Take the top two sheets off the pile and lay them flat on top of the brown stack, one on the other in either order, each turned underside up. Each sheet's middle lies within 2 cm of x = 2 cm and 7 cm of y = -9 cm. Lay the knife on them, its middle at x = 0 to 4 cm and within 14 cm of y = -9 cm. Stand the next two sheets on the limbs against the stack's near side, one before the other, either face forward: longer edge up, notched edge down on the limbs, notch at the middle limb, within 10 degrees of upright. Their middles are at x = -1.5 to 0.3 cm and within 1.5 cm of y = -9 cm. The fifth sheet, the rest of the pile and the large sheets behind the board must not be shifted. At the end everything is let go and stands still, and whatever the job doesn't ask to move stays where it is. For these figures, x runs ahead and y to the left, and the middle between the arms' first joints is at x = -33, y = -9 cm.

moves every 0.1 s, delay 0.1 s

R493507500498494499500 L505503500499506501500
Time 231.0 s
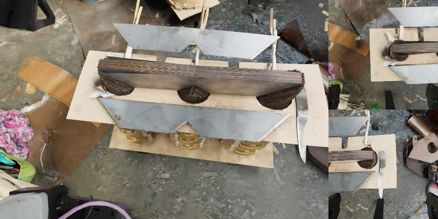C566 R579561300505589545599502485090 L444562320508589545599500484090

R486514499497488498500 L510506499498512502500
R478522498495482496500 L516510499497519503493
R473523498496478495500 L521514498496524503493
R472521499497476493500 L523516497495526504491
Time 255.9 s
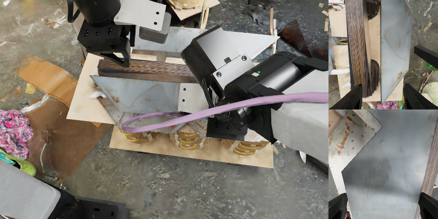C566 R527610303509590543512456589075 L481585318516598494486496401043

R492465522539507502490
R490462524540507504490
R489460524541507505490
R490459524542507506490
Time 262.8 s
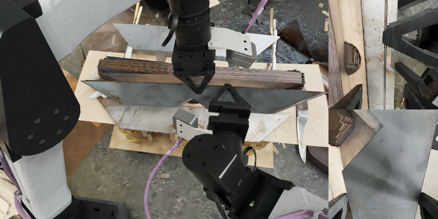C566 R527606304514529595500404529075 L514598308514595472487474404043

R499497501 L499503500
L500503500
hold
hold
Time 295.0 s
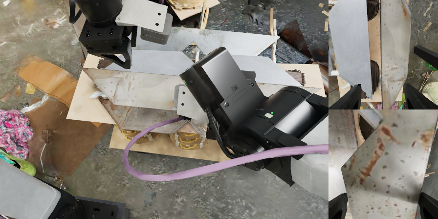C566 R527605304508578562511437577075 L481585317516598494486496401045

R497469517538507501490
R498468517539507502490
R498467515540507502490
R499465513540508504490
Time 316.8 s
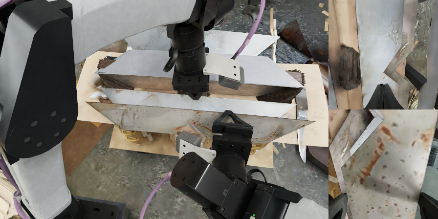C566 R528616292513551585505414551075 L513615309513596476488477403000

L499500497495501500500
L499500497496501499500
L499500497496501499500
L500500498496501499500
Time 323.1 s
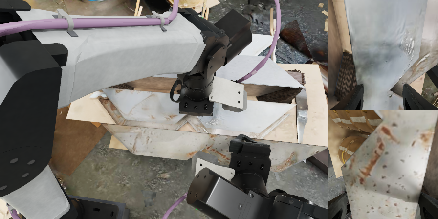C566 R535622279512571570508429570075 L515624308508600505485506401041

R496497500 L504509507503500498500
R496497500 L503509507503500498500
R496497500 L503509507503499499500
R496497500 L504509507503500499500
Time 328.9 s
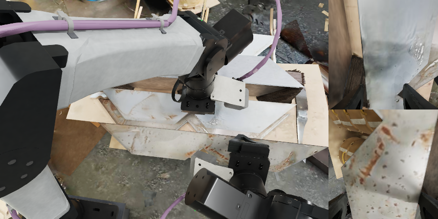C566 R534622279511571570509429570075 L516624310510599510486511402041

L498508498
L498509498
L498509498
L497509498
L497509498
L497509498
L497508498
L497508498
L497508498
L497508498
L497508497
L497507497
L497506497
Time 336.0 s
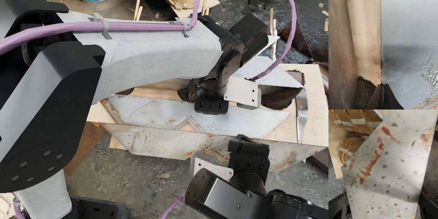C566 R534622279511571570509429570075 L524626311512599511486513402000

L504506508
L504505507
L504506507
L503505507
L503506507
L503505507
L503505507
L503505507
L503505507
L503505507
L503505506
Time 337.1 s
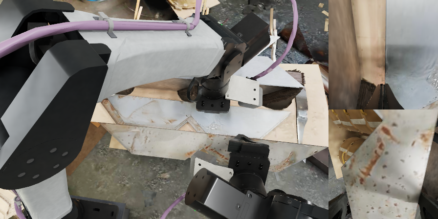C566 R534622279511571570509429570075 L525627312512599512486513402000

L502503504
L501501502
hold
hold
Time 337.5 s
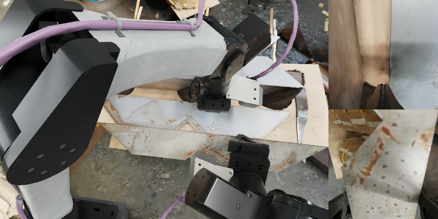C566 R534622279511571570509429570075 L525628313511599513486514402000

L501502502
L501504502
L501507502
L500510502
L500508502
L498508500
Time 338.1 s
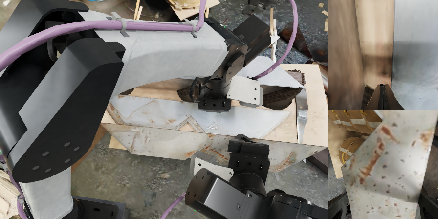C566 R534622279511571570509429570075 L526629314512598513486515402000

L497508499
L496508497
L495508495
L494508493
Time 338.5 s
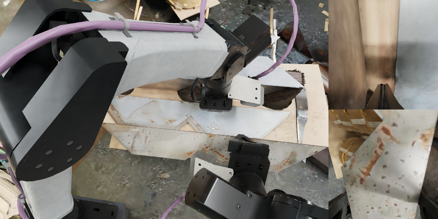C566 R534622279511571570509429570075 L526630314513598514487516402000

L494507492
L495506493
L495505494
L495504496
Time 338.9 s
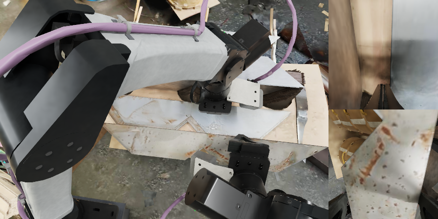C566 R534622279511571570509429570075 L526631313512598514486515402000

L495504496
L495504496
L495504496
L495504496
L495504496
L495504496
L495503496
L497502497
L497501497
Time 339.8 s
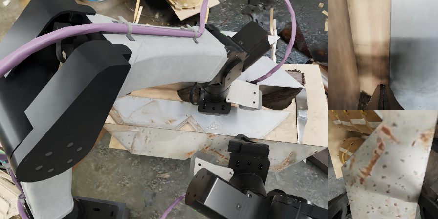C566 R534622279511571570509429570075 L526631313512598514486516402000

L497501497
L497501497
L497501497
L497501497
L497501497
L497501497
L498501498
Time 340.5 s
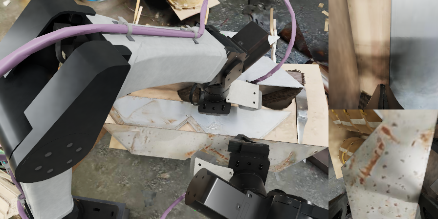C566 R534622279511571570509429570075 L526631313512598515486516402000

L498501498
L498501497
L498501496
L498501496
L498501495
L497501495
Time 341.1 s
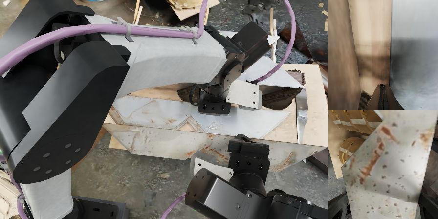C566 R534622279511571570509429570075 L526631313513598515486517402000

L497501494
L497501494
L497501494
L498501494
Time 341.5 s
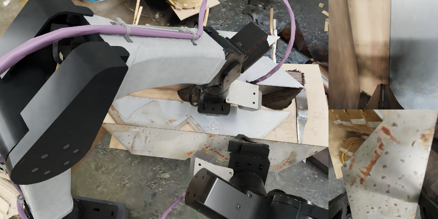C566 R534622279511571570509429570075 L526631313513598515486517402000

L498501494
L498501494
L498501494
L498501494
L498501494
L498500495
L498500495
L498500496
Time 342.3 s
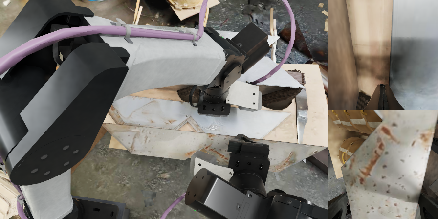C566 R534622279511571570509429570075 L526632312512598515487517402000

L498500497
L499500497
L499500497
L499500497
L498500497
L499500497
L499500498
L499500498
hold
hold
L499500498
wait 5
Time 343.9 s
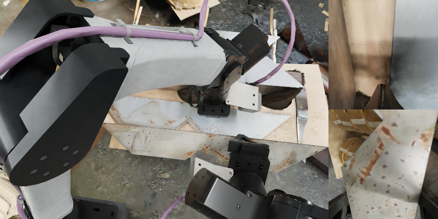C566 R534622279511571570509429570075 L525632312512598514486516402000

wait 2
L496499496498500502500
L493498493496501503500
L490490489493501504514
L490481488492501503506
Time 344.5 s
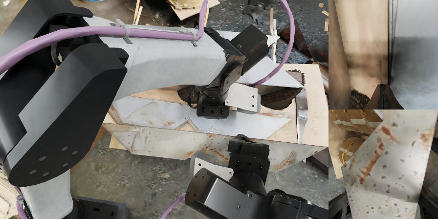C566 R534622279511571570509429570075 L524632310511599512486513402001

L490467487490502502505
L491456487488502500500
L498460497494501497500
R497495505503499500490 L500455504496501495506
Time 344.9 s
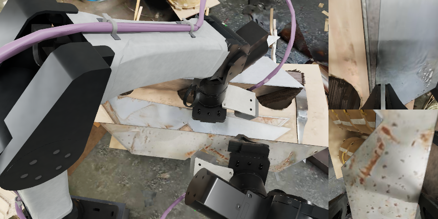C566 R534622279511571570509429570075 L521626303506600497485498401004

R494490510507498500490 L497453506496501495506
R493489511507498500490 L499458509498501495500
R491484516510498501490 L496455509497501495510
R490481520512499501490 L491453507495502496510
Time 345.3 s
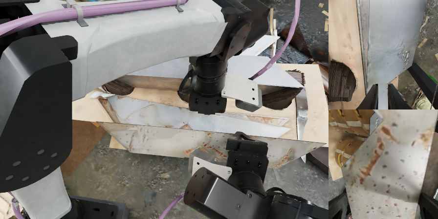C566 R533620281510568573507427568075 L519615301507599488485489402012

R490480520512499501490 L491457508496502497506
R490477523514500501490 L489455510496501497513
R489474525515500501490 L487454510495501497513
R491477522513501501490 L490461511497501497507
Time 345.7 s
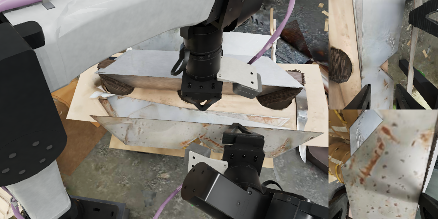C566 R531617285510562578506422562075 L516606301507598480486481403025

R490474524514501502490 L495466521501500495510
R489471526516501502490 L500472529504499494510
R489468528518501503490 L504480528505499494506
R489467529520501503490 L504491523505500496500
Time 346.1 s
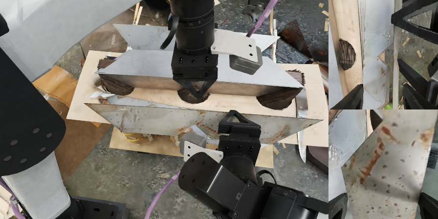C566 R529612291510553584505415553075 L513593304511596476487478403041

R491466528521501504490 L503500514503501498500
R493468526521501504490 L504502513504501499500
R497477517516501503490 L505501515505501498500
R498480515514501502490 L506500515505501497500
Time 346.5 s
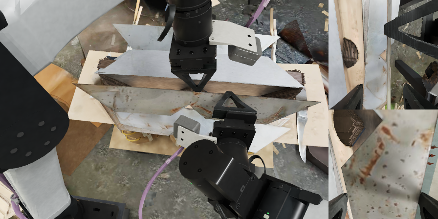C566 R527605298510539592506408538075 L513591306512596476488477403041

R500481515514501502490 L506501516506501497500
R503490513511501501490 L506500516506501497500
R505496509507501500490 L506501516506501497500
R503498506505501500490 L506501516506501497500
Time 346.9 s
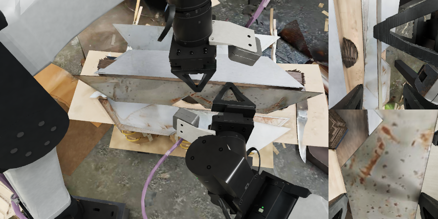C566 R527603302511529595504404529075 L513591306512596476488477403041

R503498505504501501490 L506501516506501497500
R503501503503501501490 L506501516506501497500
R503500502 L506501516506501497500
R502500501 L506501516506501497500
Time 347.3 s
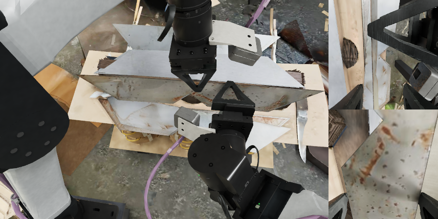C566 R528604304513528595502404528075 L513591306513596476487477403041

R502501500501500501490 L504500514505501498500
R504503499500500500490 L502500510504501499500
R504503499 L501500507
R504503499 L500500506
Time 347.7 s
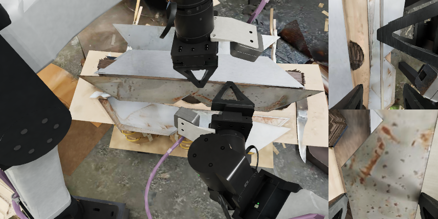C566 R528604304513527595501404527075 L514591308514596478486480403041

R503502499 L500500506
R503502499 L500500506
R503502499 L500500506
R503502499 L500500506
R503501499 L500500506
R502501500 L500500505
R501500500 L500500504
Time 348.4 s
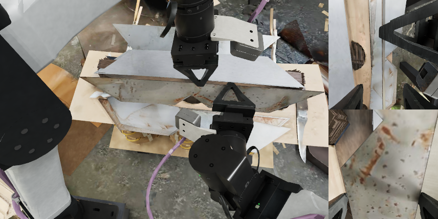C566 R528605304514528595500404528075 L514591309515597479486481403041

L500501502
L500500501
hold
L501505499498499501500
